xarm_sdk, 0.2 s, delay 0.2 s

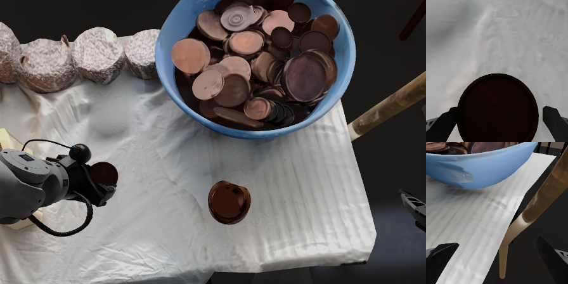R 251 -400 161, 73 32 -60, 39 -92 -2, 82. L 385 214 15, 31 -28 -91, -67 -74 0, 81. Camera 98 -4 812, 39 -5 -92, -13 -99 0
right.set_servo_cartesian([250.6, -400.4, 160.6, -177.9, -52.8, 21.1])
right.set_gripper_position(850)
left.set_servo_cartesian([385.2, 214.4, 14.8, -179.9, -24.7, -42.4])
left.set_gripper_position(840)

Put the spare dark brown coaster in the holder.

left.set_servo_cartesian([385.9, 214.3, 14.8, -179.9, -24.7, -42.0])
left.set_gripper_position(576)
